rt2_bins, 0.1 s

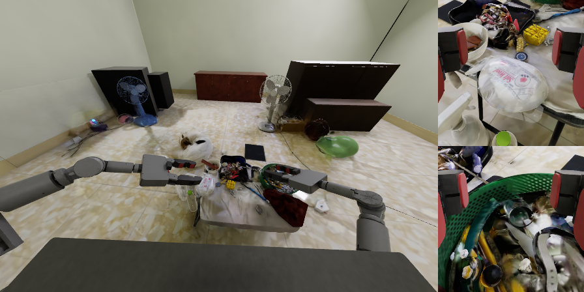R 726 -362 91, 73 48 -49, 51 -86 -8, 106. L 615 155 173, 37 -79 -50, -92 -40 -4, 106. Base. Camera 133 3 760, 79 2 -62, 3 -100 1

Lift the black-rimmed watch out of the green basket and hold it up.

0 130 120 130 123 123 133 0 128 128 128 128 128 128 0 128 128 128
